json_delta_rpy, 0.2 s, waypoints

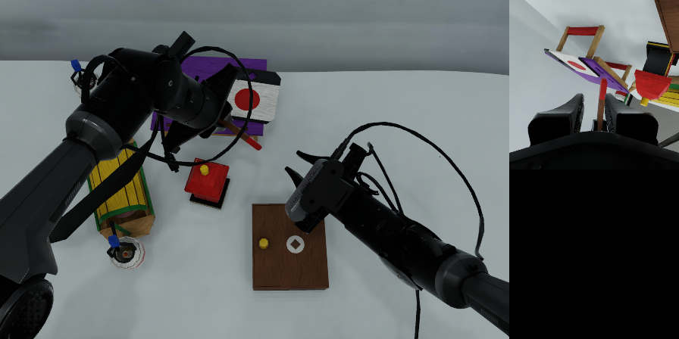R 417 -37 157, 66 61 -45, -76 53 -39, 23. L 473 86 188, 27 -30 -92, -68 62 -40, 10. Camera 163 18 791, 36 2 -93, 6 -100 0

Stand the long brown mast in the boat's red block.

{"right": {"position": {"x": 1.9, "y": 0.0, "z": 3.3}, "rotation": {"roll": 0.4, "pitch": -0.1, "yaw": -0.3}, "grip": 0.24}, "left": {"position": {"x": 3.3, "y": 35.1, "z": 4.1}, "rotation": {"roll": 5.5, "pitch": -2.7, "yaw": -2.7}, "grip": 0.00}}
